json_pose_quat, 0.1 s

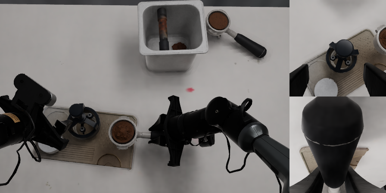R 300 -40 76, 2 61 -79, -100 6 2, 25. L 324 183 192, 44 -33 -84, -60 -80 -1, 69. Camera 100 -9 899, 35 -1 -94, -3 -100 0
{"right": {"position": [0.300, -0.040, 0.076], "rotation": [0.226, -0.645, 0.693, 0.228], "gripper": 0.025}, "left": {"position": [0.324, 0.183, 0.192], "rotation": [0.087, 0.908, -0.307, 0.272], "gripper": 0.069}}

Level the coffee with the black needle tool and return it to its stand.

{"right": {"position": [0.287, -0.017, 0.097], "rotation": [0.246, -0.652, 0.679, 0.232], "gripper": 0.000}, "left": {"position": [0.326, 0.169, 0.205], "rotation": [0.096, 0.898, -0.320, 0.286], "gripper": 0.058}}
